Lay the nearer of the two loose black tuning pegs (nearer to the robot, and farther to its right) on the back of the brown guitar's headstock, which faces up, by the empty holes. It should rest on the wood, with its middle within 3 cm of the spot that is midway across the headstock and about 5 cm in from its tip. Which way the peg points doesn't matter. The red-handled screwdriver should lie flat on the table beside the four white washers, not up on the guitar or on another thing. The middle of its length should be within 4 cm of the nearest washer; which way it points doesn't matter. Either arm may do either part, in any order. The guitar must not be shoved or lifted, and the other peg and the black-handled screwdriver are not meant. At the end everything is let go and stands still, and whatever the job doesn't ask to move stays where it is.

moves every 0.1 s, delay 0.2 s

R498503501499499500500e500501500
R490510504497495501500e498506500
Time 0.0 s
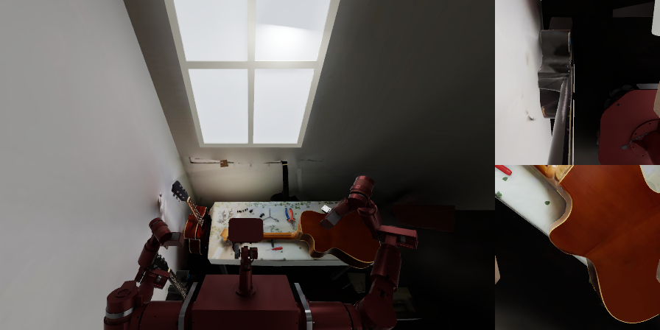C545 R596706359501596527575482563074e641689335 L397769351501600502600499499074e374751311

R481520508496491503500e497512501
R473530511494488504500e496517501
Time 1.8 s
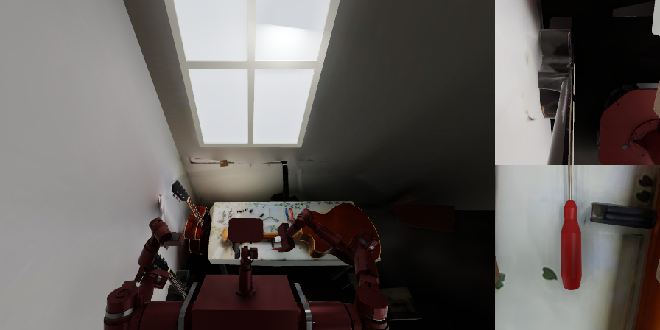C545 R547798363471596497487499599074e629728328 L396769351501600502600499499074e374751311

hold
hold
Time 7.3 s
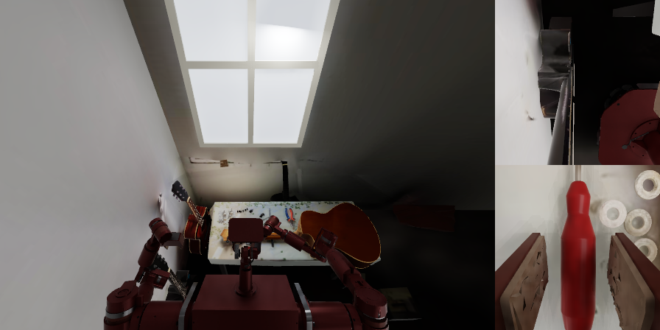C545 R504809365470595504511499599027e590736331 L396769351501600502600499499074e374751311

hold
R500490500
R500480500
R503470507501507502540
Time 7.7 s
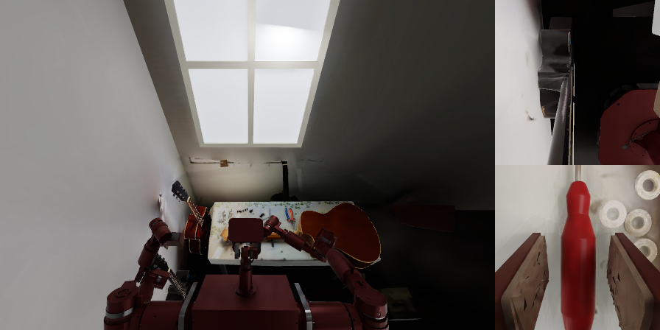C545 R504808364470595504510499599026e591736331 L396769351501600502600499499074e374751311

R506462514503514504540
R510460523504515505522
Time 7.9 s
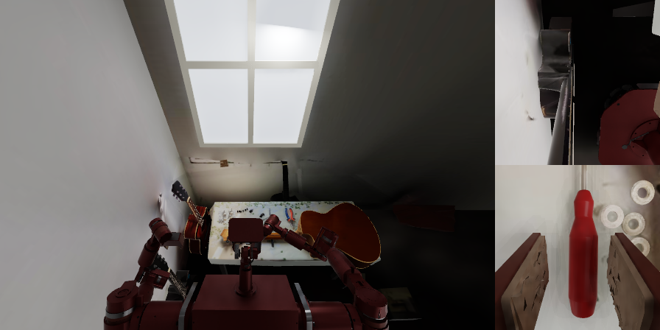C545 R504802365469595506515499599052e593734333 L396769351501600502600499499074e374751311

R512460529504515505507
R507478517502509502500
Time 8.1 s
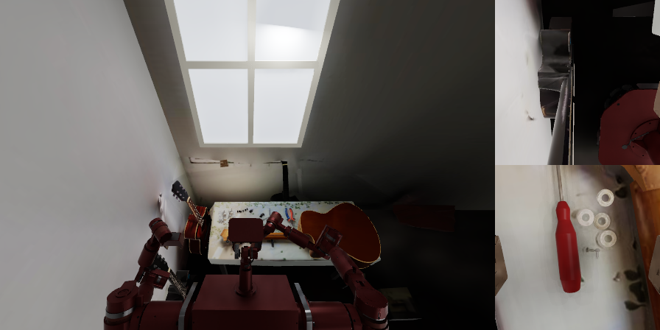C545 R506793369466593512527497596072e596732334 L396769351501600502600499499074e374751311

R502496504
hold
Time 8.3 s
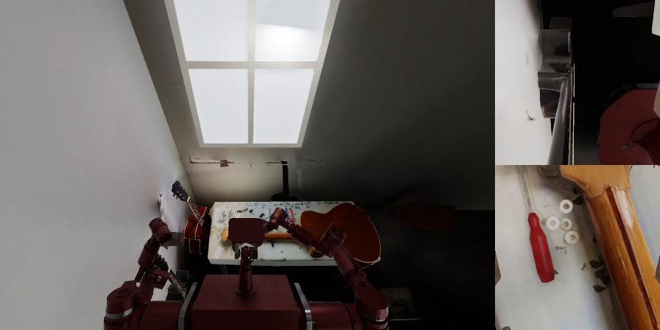C545 R508786375465592518535495594073e599730335 L396769351501600502600499499074e374751311

hold
hold
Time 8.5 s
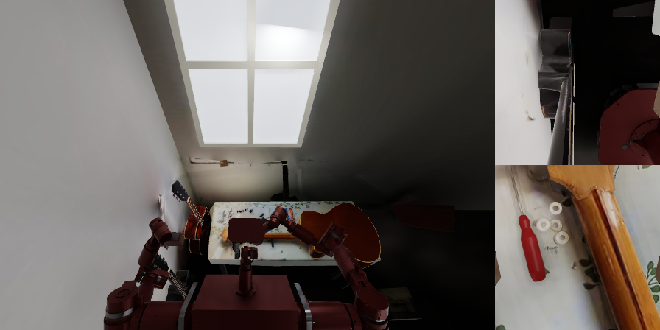C545 R508786375465592518535495594073e599730335 L396769351501600502600499499074e374751311

R500502512501505502500e500502499
R504507543503518506500e500506496
R514513574506532510500e500510494
R529519588508539512500e501513492
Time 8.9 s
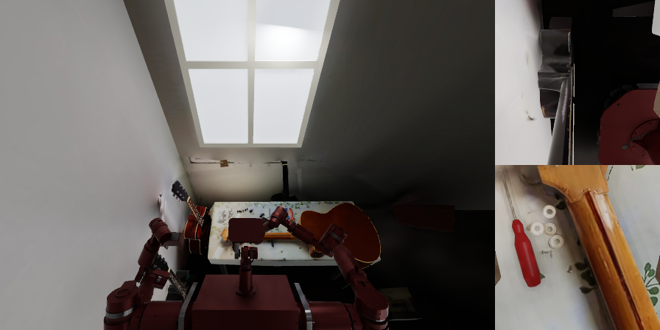C545 R508788383464590523546496588073e599731335 L396769351501600502600499499074e374751311

R541522583508537512500e501513491
R543521564507530509500e500511492
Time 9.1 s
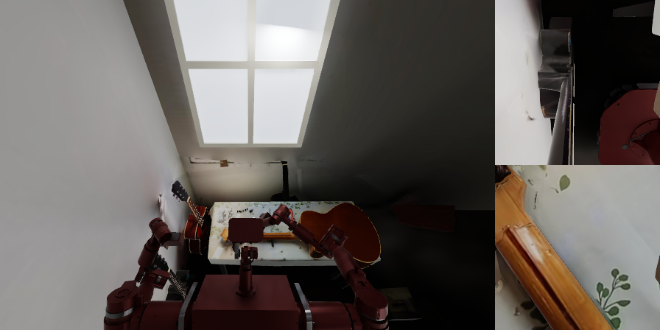C545 R517793407466583543576497565073e599734333 L396769351501600502600499499074e374751311

R530514538505518505500e499507495
R511505513502506501500e499502498
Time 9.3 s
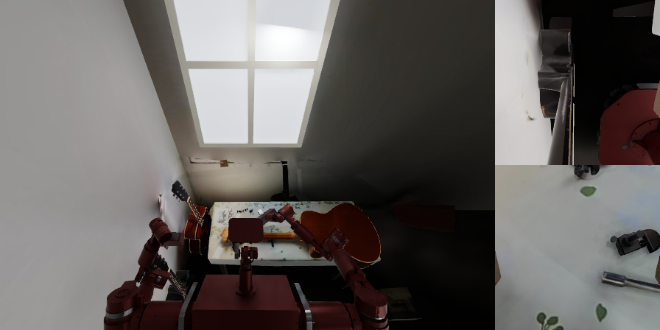C545 R524796418470580552587499550073e599736331 L396769351501600502600499499074e374751311

R501501502
hold
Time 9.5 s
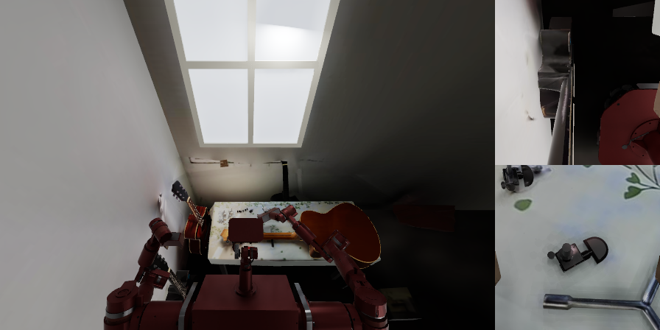C545 R527798421473579555589499545073e599737331 L396769351501600502600499499074e374751311

hold
hold
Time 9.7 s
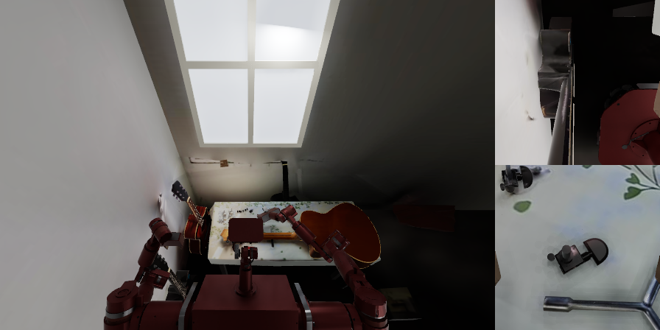C545 R527798421473579555589499545073e599737331 L396769351501600502600499499074e374751311

R497504503500500501461
R494508505500500501461
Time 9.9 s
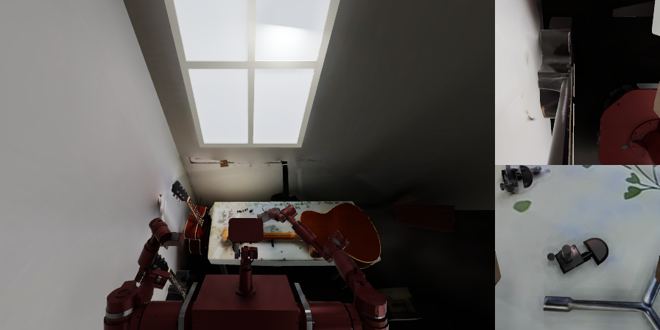C545 R527798421473579555589499545073e598737331 L396769351501600502600499499074e374751311

R493508505500500500486
R494509504500499500490
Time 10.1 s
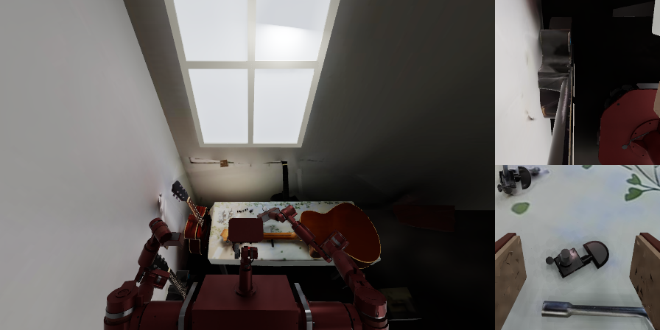C545 R526800422472579555589500545038e597737331 L396769351501600502600499499074e374751311

R495511503500499500492
R497508502
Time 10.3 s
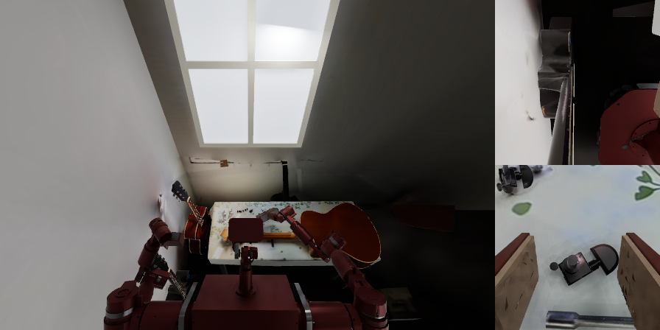C545 R525802423472579555589500546031e594737331 L396769351501600502600499499074e374751311

R498506501
R499506501
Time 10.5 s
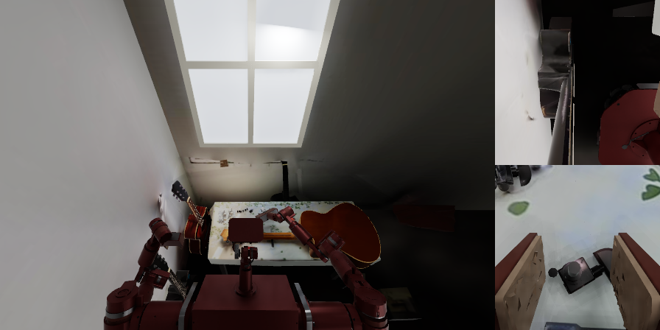C545 R524804424472579555589500546029e593737331 L396769351501600502600499499074e374751311

R499503500500500500471
R500501500500500500471
